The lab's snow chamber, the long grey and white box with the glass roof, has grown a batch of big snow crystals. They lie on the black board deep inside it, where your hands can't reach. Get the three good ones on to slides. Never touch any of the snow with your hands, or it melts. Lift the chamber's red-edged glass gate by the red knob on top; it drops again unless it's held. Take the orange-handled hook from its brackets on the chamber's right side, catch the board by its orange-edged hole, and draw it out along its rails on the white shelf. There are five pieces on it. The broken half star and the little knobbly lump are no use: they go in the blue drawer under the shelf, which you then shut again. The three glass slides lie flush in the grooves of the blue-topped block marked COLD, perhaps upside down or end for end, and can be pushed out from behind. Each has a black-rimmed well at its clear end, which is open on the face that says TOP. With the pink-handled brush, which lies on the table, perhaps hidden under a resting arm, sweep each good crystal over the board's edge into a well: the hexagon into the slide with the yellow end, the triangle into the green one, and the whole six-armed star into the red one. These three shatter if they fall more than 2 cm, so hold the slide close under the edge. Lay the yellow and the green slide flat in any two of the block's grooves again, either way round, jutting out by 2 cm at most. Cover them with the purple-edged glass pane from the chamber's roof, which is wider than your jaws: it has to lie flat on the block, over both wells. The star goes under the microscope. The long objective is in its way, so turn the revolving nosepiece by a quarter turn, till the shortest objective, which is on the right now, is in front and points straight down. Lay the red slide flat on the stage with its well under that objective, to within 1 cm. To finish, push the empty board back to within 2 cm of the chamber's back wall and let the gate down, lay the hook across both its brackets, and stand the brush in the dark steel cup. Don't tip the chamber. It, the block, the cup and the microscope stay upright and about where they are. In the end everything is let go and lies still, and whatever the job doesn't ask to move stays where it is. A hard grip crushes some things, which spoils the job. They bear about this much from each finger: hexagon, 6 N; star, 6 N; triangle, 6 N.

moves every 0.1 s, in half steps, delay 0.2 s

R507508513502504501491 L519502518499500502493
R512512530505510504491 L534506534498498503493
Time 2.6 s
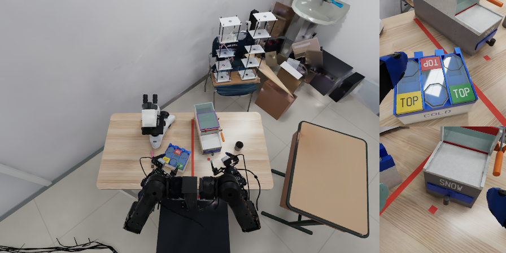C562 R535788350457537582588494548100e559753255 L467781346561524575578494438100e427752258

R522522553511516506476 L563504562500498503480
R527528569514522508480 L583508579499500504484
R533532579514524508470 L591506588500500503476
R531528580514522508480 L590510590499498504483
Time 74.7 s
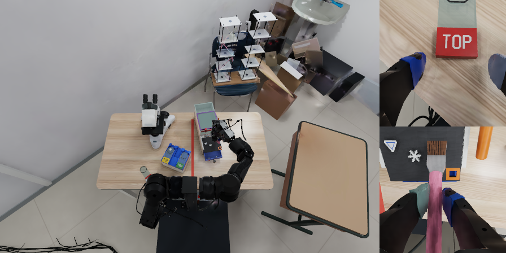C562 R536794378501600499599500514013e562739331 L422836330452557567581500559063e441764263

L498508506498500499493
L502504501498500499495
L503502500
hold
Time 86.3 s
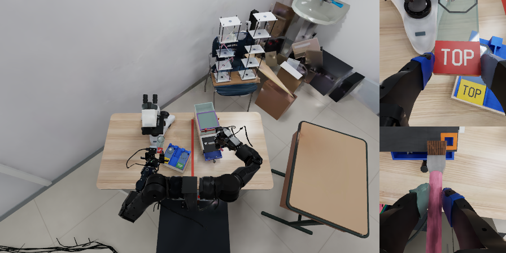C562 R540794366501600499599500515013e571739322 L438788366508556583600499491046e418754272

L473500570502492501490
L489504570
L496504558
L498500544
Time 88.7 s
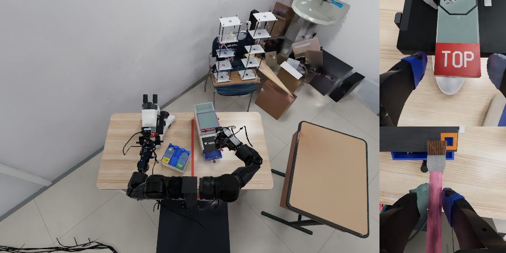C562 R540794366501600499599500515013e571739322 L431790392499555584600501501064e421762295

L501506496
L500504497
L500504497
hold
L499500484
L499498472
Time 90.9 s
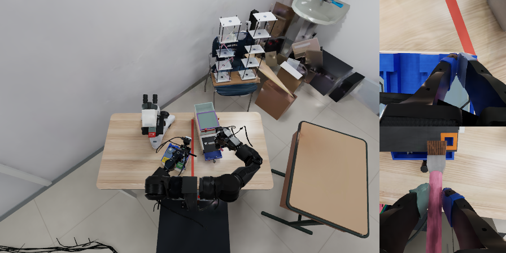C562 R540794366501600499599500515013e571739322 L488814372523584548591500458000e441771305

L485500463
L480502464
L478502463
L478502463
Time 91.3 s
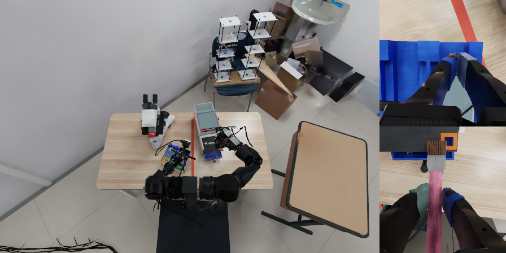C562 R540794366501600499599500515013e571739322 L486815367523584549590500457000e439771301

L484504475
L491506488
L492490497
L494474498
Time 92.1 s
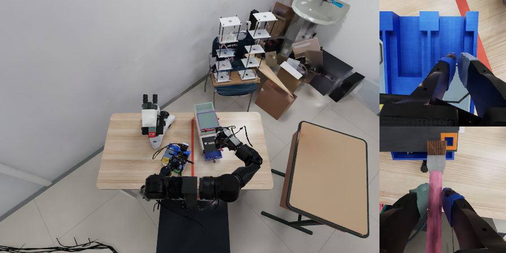C562 R540794366501600499599500515013e571739322 L482810359524583550590499457011e432769293

L458500411514500495534
L458498414516500495523e457436396
L458506414523500490525e466426397
L459516415527500488515
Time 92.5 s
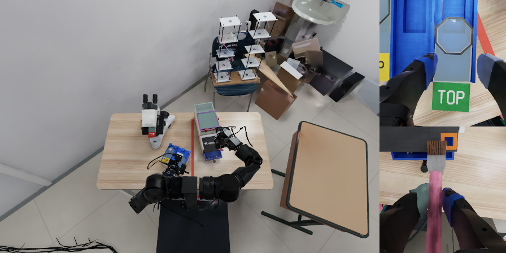C562 R540794366501600499599500515013e571739322 L475808344527575560591500458052e423760277

L462530428523500490508
L472534445522500492500
L482522474514500495500
L491514485
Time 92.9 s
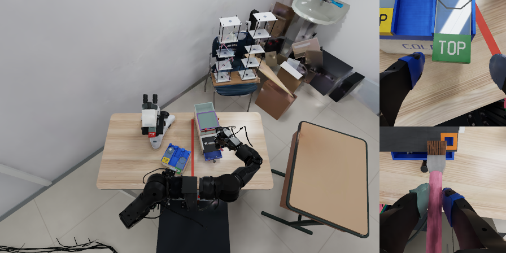C562 R540794366501600499599500515013e571739322 L469810331534557574591500458066e419750264

hold
hold
hold
hold
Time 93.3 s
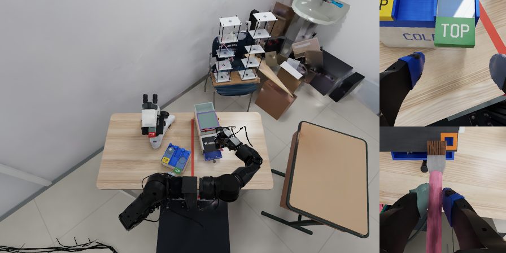C562 R540794366501600499599500515013e570739323 L468812330534557574591500458066e420750263

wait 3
R488500516 L506510515
R475500532500498500490 L511520531
R453498554500492500490 L514524541
R439498569500490500490 L516524538
R444498563502492501490 L511516521499502502490
R455498548 L504506508499502502490
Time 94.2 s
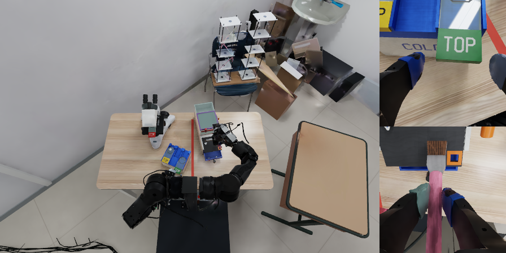C562 R534794375500600498599500517013e564739328 L470816336534557575591500459066e423754265

R479500524 L503502500500502500460
R493500509 L503502500500500500460
L500502500499500502460
L500502500499500502460
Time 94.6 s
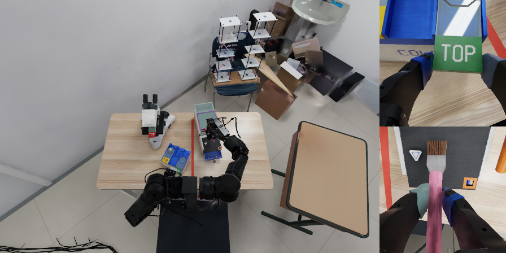C562 R528793381499600499598501519013e556739334 L471817337535557575591500458046e424756266

L500502500500500500460
hold
hold
L498480499
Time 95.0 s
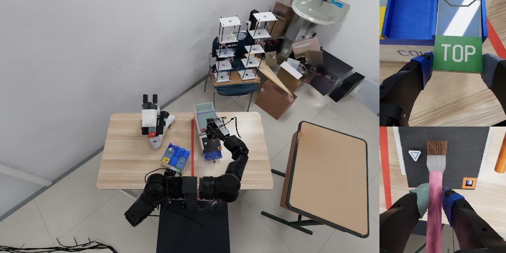C562 R528793381500600499598500519013e556739334 L471817337535557575591500458046e423756266

L500460500
L502444501
L504438505
L523458510503510500490
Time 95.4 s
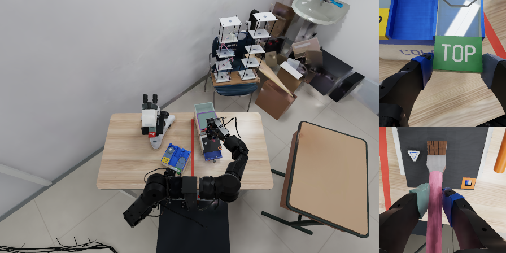C562 R528793381500600499598500519013e556739334 L471812337534558574591500458046e422754266

L545476514503520500490
L581484517503536500490
L605484515503546500490
L613498514502548497490
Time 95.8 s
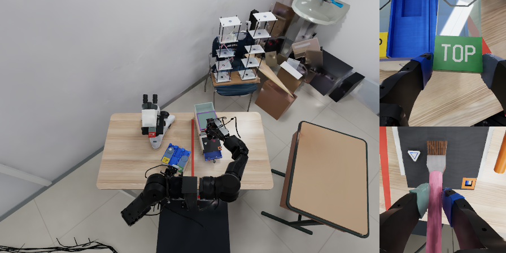C562 R528793381500600499598500519013e556739334 L478808338542560568584502446046e421755269

L610514512504546498490
L592542526502538497490
L582554538503534492490
L550548546502520494490
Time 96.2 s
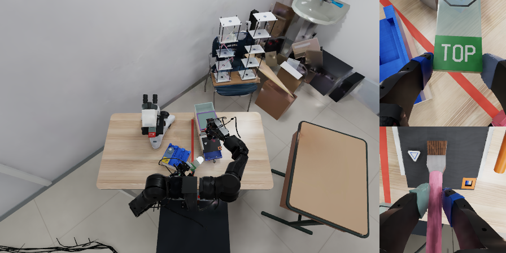C562 R528793381500600499598500519013e556739334 L500811340563559551562501422046e427765280

L531536542501512496490
L516516525501504496490
L510500510
L507494501
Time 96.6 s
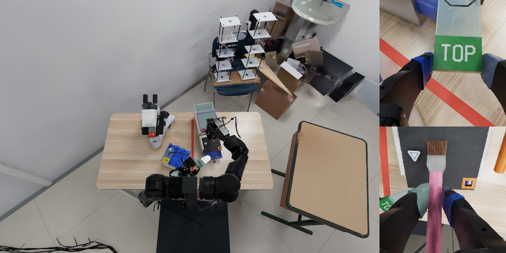C562 R528793381500600499598500519013e556739334 L506820348568558545555501416046e434770289

L507494501
L507494501
L507492501
L506494499
L503496500
hold
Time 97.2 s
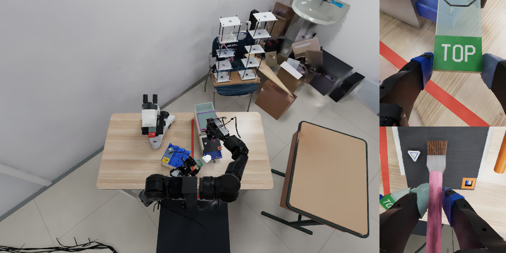C562 R528793381500600499598500519013e556739334 L507819348569557545555500416046e435770290

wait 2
R490504497 L503498512
R481508495 L503498525
R465514493 L501496528502498501490
R455520490 L498496522
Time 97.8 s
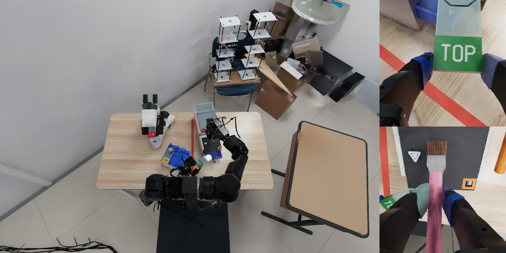C562 R527794381500600499598500519013e555739335 L508818350570556544554500416046e435771291

R466524489 L496494515
R486526489 L494492511
R499526492 L495494506
R502526491 L496496505
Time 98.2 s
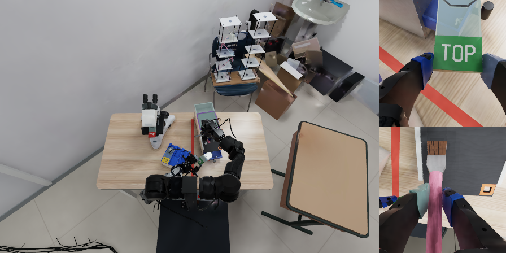C562 R520797380500600500598500520013e552741335 L508817352569556545554500416046e436771292

R502516494 L495500504
R504508495 L494502505
R505504484 L494502505
R506502469 L495500504
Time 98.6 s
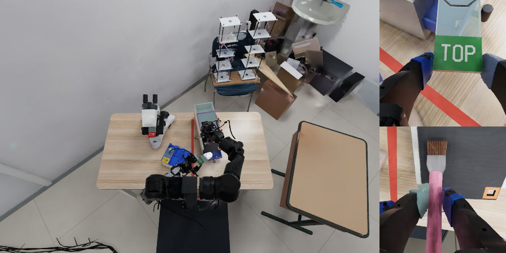C562 R521800379500600499598500519013e552743334 L509817352570556545554500416046e436771292

R509504459
R513504457
R513504457
R512504459
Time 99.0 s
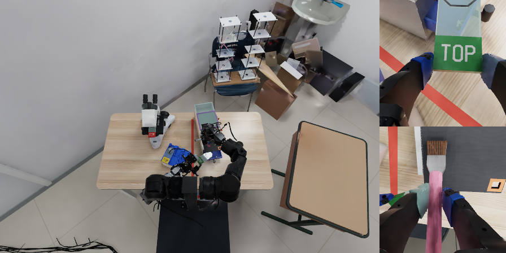C562 R521800373500600500598500520013e556743332 L508817353569556545555500416046e436771292

R512504459
R512504459
R512502459
R512502459
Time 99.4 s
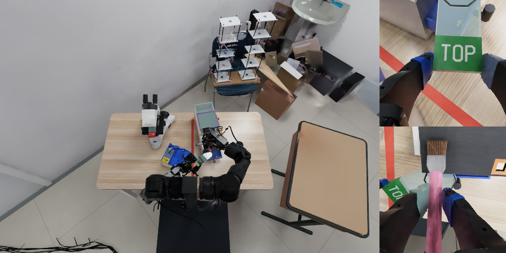C562 R522800367500600500598500520013e561744328 L508817353569556545555500416046e436771292

R511500463
R510500467
R506500479
R503502490
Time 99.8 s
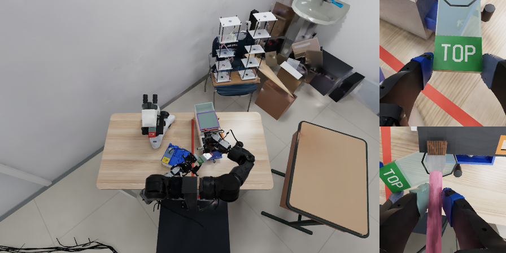C562 R524800360500600500598500520013e565744325 L508817353569556545555500416046e436771292

R502486504
R502470514
R525468527
R548474532
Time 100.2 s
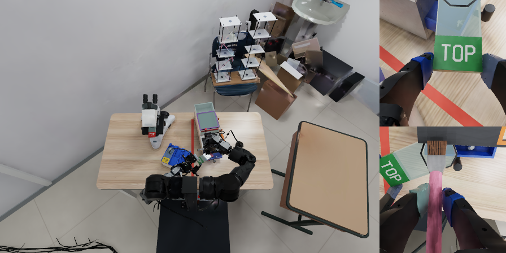C562 R525797360501600499598500520013e566743325 L508817353569556545555500416046e436771292

R553484526
R546488518
R524494508
R509496505
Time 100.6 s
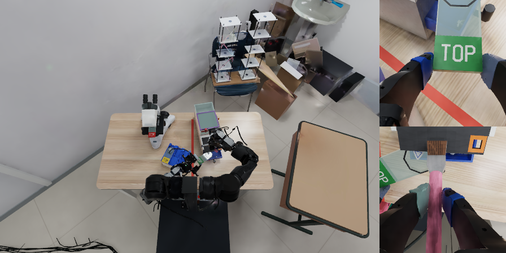C562 R532795364501600499598500521013e568741325 L508817353569556545555500416046e436771292

hold
hold
hold
hold
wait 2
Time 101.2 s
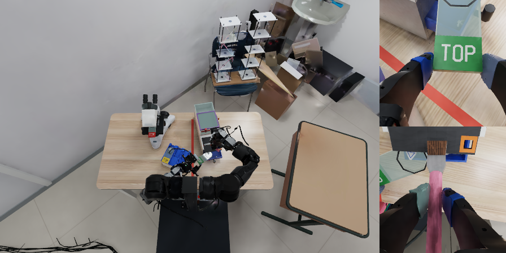C562 R533794365500600499598500520013e569740324 L508817353569556545555500416046e436771292

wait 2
R527496501502490497490 L504504485
R552494502504482495490 L505508471
R593498511505472486490 L485488448501496498490
R616502517503462480490 L465470435500492500490
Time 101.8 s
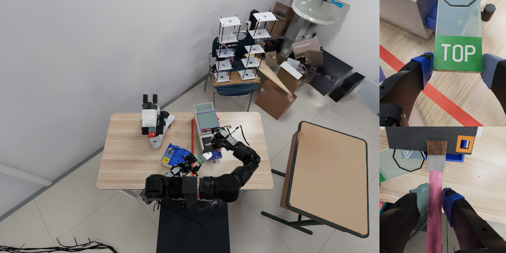C562 R538794365502600500597498526013e571739323 L508817352569556546555501417046e434770290

R627514525498460470490 L429452442503480500490
R626526530493460467490 L402442457503470500490
R616538540491460465490 L380458475502462501490
R608542546491460463490 L375472489500458500490
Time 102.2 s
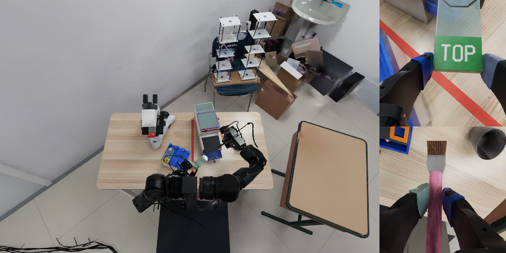C562 R562795370519598503583483553013e574736320 L494809341561555556566502425046e425763279

R580536537492468471490 L369498499497456500490
R558528527493476479490e472526516 L368516504497456500490
R529516515496488489490e481526505 L392524505497466500490e495472471
R500514500 L415528502496474502490e503486477
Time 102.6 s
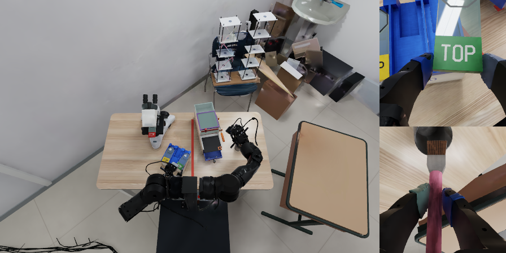C562 R581801379539592506562469572013e571737324 L470805342543554572586500449046e416751271

R490508497 L458516498497486500490
R496504499 L488508496
R496504499 L501504496
R496502499 L501504496
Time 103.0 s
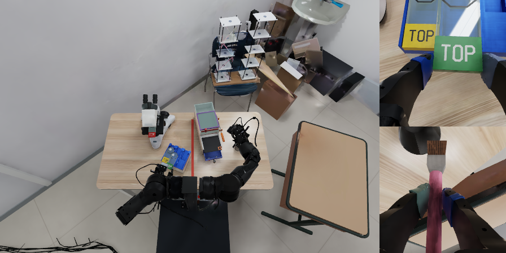C562 R581802379539592505563470572013e569739324 L458809343534556576591500459046e415748268

L501504496
L499504494
L500502497
hold
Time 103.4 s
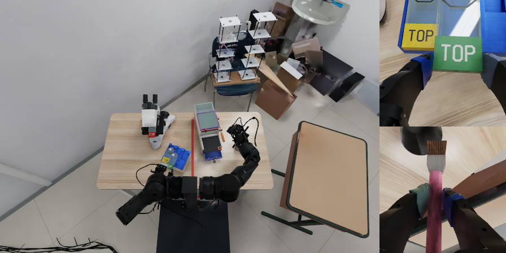C562 R581803379539592505562470572013e569739324 L459809343534555576591500459046e416748268

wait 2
R496516492 L498508499504500511490
R492532481 L499514502508500522490
R492544484 L500522500510498526490
R496544492 L500524503513498525490
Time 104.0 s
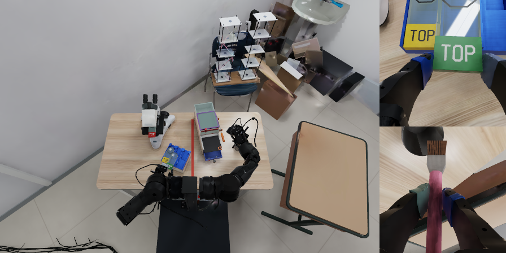C562 R580805378539592505562470572013e568741324 L458810342530556578591509459046e417749267

R500544500 L503522500505498514490
R498546506 L506516499
R498546509e462528513 L508506499
R499544507e458526515 L512504497
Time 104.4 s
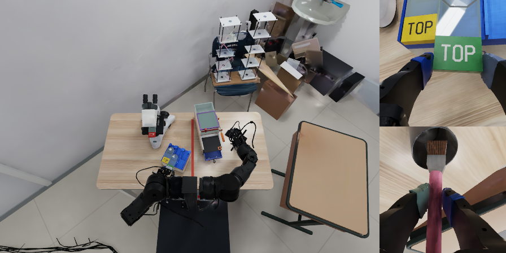C562 R579813378538592506562470572013e565744325 L458814342523555580589521460046e420753267

R492530501498502503522 L510504497496500489490
R496512499499500502522 L504506501492500478490
R500502500500500500517 L503506500490504474490
L502506501488504476490
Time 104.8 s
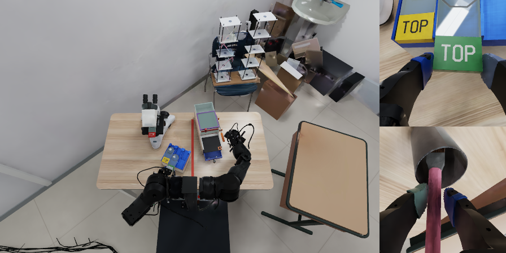C562 R579819379539592504562470573031e560747327 L460815342525555580591513462046e421753267

R497482500 L499506502494502485490
R488466499 L498506503498502493490
R473442502 L498502503500502497515
R474424498 L499500502500500500515
